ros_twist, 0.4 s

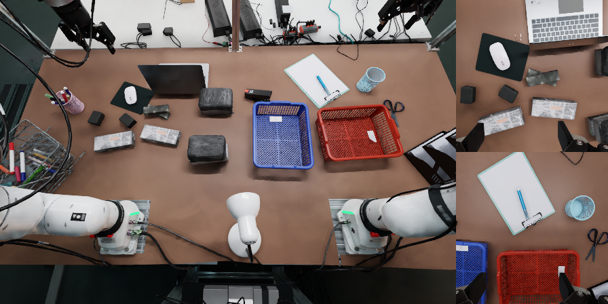R 588 -511 437, -4 -2 -100, 3 -100 2, 89. L 549 493 405, -5 1 -100, -11 -99 0, 88. Camera -11 34 933, 32 2 -95, 0 -100 -2

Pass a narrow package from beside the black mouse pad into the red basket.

right_twist: {linear: {x: -0.038, y: 0.093, z: -0.031}, angular: {x: 0.31, y: -0.13, z: 0.11}}
right_gripper: {position: 0.089}
left_twist: {linear: {x: -0.003, y: -0.028, z: -0.072}, angular: {x: 0.00, y: -0.01, z: -0.34}}
left_gripper: {position: 0.070}
